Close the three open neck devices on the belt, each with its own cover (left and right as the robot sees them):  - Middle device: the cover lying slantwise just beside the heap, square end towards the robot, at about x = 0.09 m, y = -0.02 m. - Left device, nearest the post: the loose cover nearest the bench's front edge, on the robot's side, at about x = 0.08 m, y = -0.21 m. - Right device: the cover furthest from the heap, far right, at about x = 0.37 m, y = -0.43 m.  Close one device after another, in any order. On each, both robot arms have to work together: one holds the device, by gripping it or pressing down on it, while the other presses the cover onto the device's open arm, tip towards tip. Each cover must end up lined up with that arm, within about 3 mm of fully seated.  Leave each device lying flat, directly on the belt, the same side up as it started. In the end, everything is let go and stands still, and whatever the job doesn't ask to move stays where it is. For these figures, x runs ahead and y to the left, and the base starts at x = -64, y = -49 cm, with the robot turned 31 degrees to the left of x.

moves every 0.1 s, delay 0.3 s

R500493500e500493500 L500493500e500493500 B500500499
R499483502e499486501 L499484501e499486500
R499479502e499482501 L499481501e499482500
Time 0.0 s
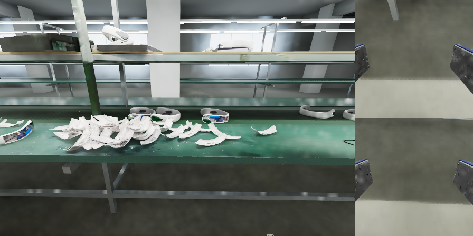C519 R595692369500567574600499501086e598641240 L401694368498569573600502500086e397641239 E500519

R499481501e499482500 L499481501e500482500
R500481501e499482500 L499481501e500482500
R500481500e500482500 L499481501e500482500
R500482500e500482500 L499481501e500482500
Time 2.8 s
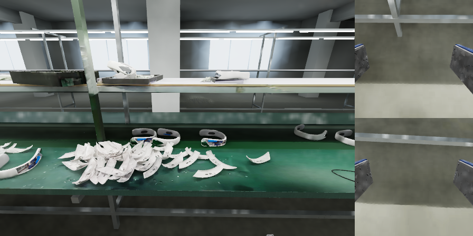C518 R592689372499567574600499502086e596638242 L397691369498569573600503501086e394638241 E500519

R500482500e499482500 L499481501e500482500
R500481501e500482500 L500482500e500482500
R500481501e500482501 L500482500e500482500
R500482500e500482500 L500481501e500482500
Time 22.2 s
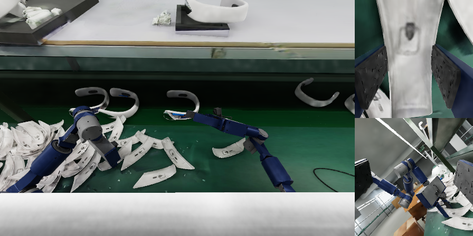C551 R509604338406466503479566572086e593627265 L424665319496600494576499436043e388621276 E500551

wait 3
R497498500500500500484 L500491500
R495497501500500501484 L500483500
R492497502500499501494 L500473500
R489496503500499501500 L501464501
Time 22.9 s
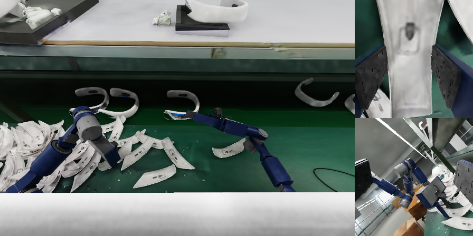C551 R509604338406466503479566572082e593627265 L424665319495600493576499435043e388620277 E500551

R488494504501499502500 L509461503500501494490
R488495503501499502500 L516461505500501489490
R488495503501499502500 L525461507500502482490
R488495503501498502500 L532460509501503477490
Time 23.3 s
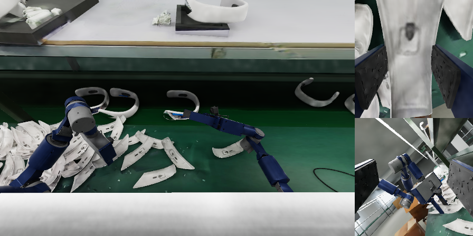C551 R506603339407464503477566572072e590627267 L424654318496600492576498435043e391618281 E500551

R488495503 L534460510501503476490e506490512
R488495504500499502500 L535460510500503476490e504489512
R487494503 L534459509500503476490
R486494502501499502500 L535459509500503476490
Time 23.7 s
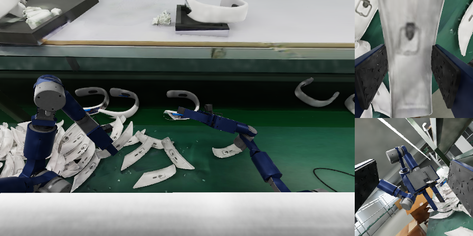C551 R500601340408462500474564572072e586625271 L435637322524597493571477433043e396615286 E500551

R482492502 L535459509500503476490
R479490501 L534459509501503476490
R478489500 L534458509500503476490
R478489499 L534459509500503476490
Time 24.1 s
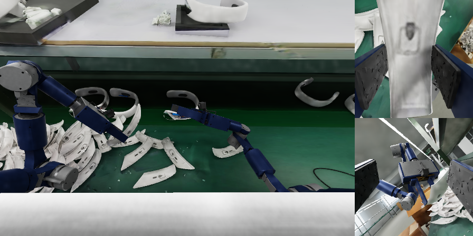C551 R494599341409459499471563572072e581623273 L450619326557582492555454431043e401612290 E500551

R482491499 L526468507500502481490
R487493500 L519476505500501486490
R494496500 L510487503500500493490
R499499500 L502497500
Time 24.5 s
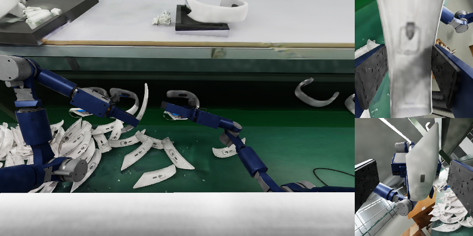C551 R485595341409459499471562572072e576622274 L464602330582557489533439429043e407610292 E500551

hold
hold
R494498499
R488496498500499501500
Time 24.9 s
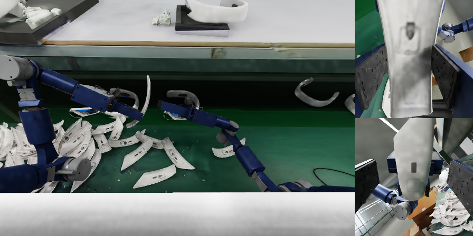C551 R483593341409459498470562572072e574621275 L468598332587549489527436428043e410610292 E500551

R483494498
R480493498
R482492498
R484492499
R491495500500500501460
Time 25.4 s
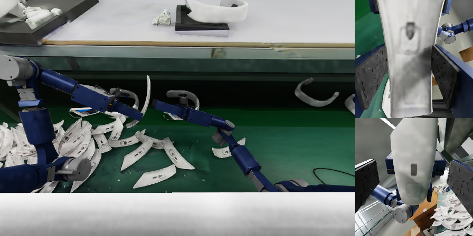C551 R477592340409458498469562572072e571620275 L468598331587549489527436428043e410610292 E500551

R498498500500500501460
R500500499500500500460
R500500500500500500460
R500500500500500500460
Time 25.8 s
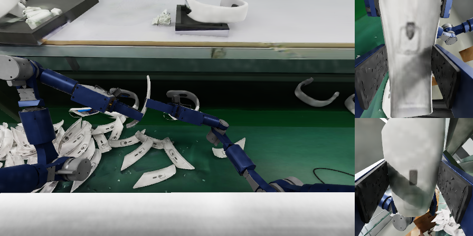C551 R472590340410457498469562572048e567619276 L468598331587549489527436428043e410610292 E500551

R500499500500500500460
hold
hold
hold
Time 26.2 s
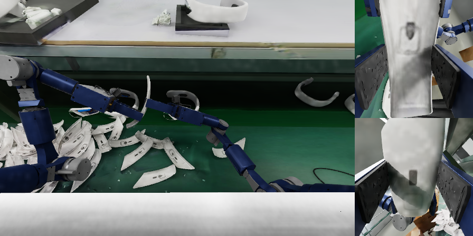C551 R472590340410457498469562572047e567619276 L468598331587549489527436428043e410610292 E500551

hold
L500499500500500500520
L500499500500500500520
L500499500500500500513
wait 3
L499499500
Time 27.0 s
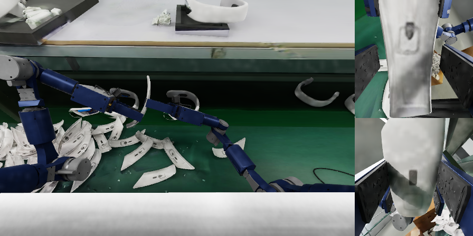C551 R472590340410457498469562572047e567619276 L468598331587549489527436428063e410610292 E500551

L497498500
L488493502
L480488503
L475491509501498502500
L473496514502496504500
L478513525503491508500
L482529536505487512500
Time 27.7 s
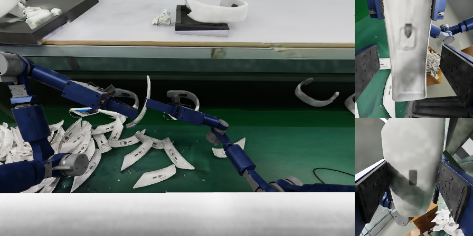C551 R472590340410457498469562572047e567619276 L463594332587549489527436428063e407608294 E500551

L485537541505485513500
L486542543505483514500
L486544544506482515500
L486544543506483515500
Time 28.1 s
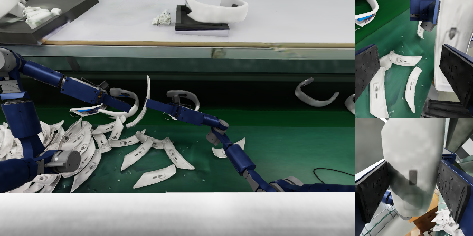C551 R472590340410457498469562572047e567619276 L454601345580560505546445430063e401607295 E500551

L486542544505483515493
L486542543505483515493
L486542543506483515500
L486542543506483515500
